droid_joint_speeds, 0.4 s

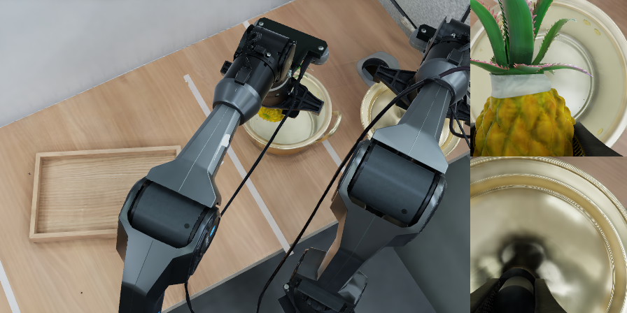R joints -57 92 -68 -1 66 1, 179 -415 136, 8 -9 -99, -82 -57 -2, 22. L joints -54 118 -105 1 66 0, 299 -221 134, 16 -21 -97, -78 -62 0, 54. Camera -113 48 979, 37 -18 -91, -43 -90 0

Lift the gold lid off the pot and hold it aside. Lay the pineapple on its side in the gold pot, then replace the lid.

[0.00, 0.00, 0.00, 0.00, 0.00, -0.01, 1.00, -0.01, 0.01, -0.01, 0.00, 0.00, -0.01, 0.68]
